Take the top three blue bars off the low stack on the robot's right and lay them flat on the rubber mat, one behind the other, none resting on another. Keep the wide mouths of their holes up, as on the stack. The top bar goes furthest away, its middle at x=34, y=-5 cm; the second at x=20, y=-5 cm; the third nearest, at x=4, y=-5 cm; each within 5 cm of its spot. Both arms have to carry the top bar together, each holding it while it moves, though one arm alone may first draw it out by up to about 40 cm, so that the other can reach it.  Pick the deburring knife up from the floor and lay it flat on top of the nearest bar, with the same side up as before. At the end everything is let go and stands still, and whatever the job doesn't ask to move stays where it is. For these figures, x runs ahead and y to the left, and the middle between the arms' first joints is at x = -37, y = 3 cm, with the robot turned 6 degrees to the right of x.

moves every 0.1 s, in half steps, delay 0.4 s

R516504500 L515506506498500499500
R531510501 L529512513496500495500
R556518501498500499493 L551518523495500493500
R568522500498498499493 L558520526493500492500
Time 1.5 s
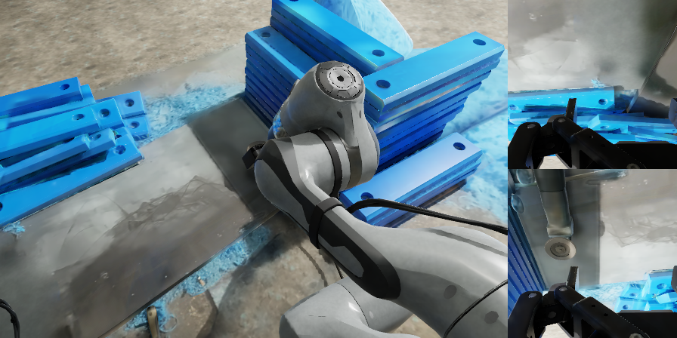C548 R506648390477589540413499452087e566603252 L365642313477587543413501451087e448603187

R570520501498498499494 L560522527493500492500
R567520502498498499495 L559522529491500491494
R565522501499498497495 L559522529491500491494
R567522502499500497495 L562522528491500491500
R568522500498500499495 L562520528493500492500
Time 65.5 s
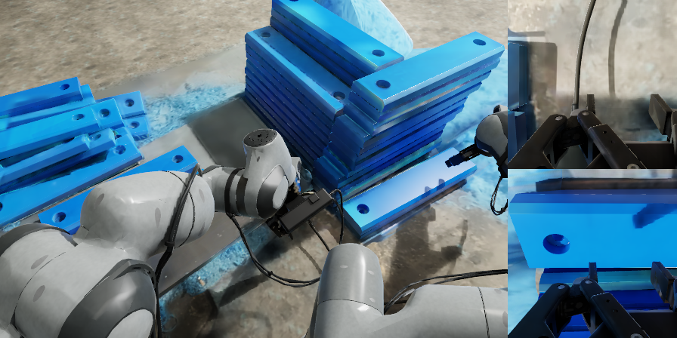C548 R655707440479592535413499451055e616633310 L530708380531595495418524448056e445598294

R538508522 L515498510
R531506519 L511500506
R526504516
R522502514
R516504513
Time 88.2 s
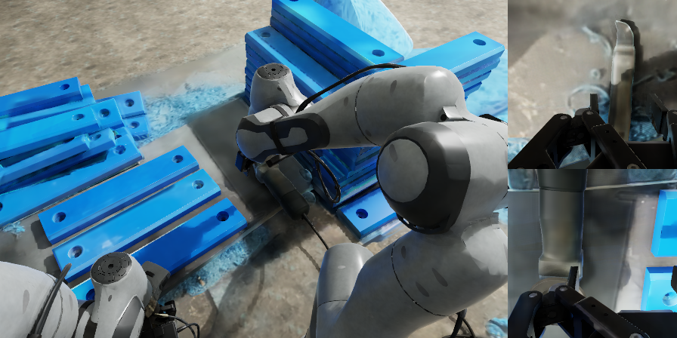C548 R502694422493599509418499442087e559578322 L435735326501600500406501467050e424577262

L499506502500500500460
L499506502500500500464
L499502502500500500475
L499502502500500500477
L499502502500500500477
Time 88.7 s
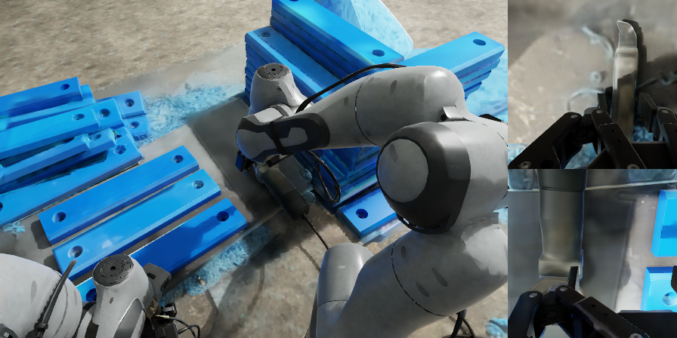C548 R502694422493599509418499442087e559578322 L435738326501600500406501467031e424578265

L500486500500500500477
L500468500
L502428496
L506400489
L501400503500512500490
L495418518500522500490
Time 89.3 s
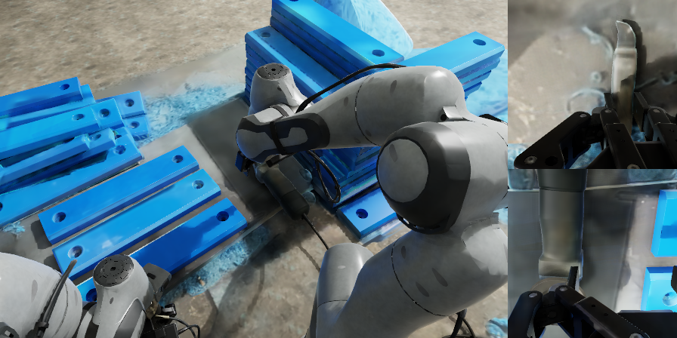C548 R502694422493599509418499442087e559578322 L435737326501600500406501467023e424577263

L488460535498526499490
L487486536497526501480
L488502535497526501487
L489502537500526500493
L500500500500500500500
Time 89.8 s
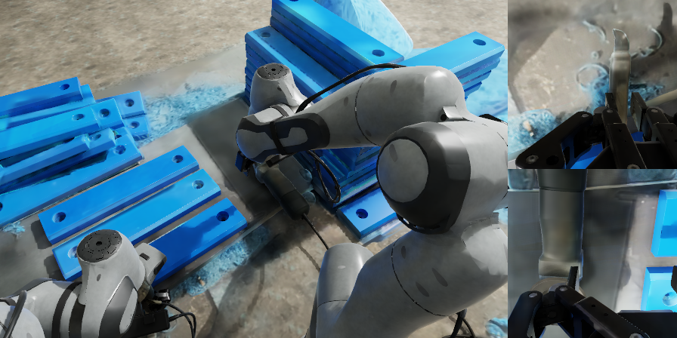C548 R502694422493599509418499442087e559578322 L435716329500600501403501477017e423574240

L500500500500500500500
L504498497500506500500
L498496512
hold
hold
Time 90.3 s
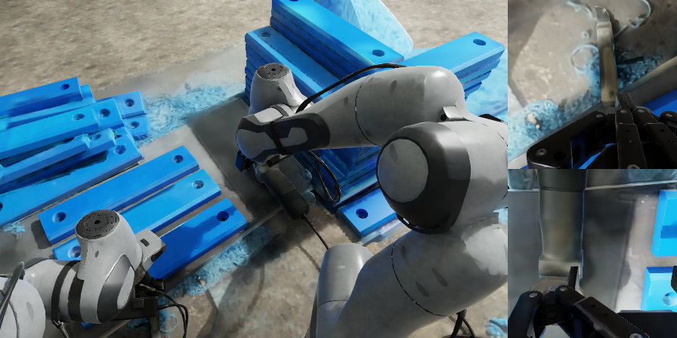C548 R502694422493599509418499442087e559578322 L433715335500600500400500492000e422574246

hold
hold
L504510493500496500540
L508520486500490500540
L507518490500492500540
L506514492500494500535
